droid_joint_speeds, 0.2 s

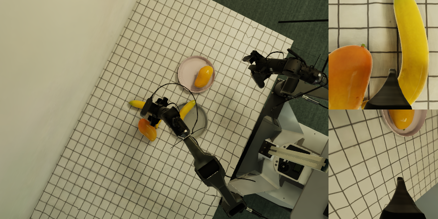R joints -2 49 -39 2 49 -75, 228 -290 190, 56 -2 -83, 80 -25 55, 46. L joints -31 136 -120 13 58 -33, 514 68 54, 39 -1 -92, -2 -100 0, 63. Camera 433 118 1435, 3 -5 -100, -90 -44 0

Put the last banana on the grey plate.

[0.00, 0.00, 0.00, 0.00, 0.00, 0.00, 0.54, 0.04, 0.29, -0.19, -0.01, -0.11, 0.02, 0.38]
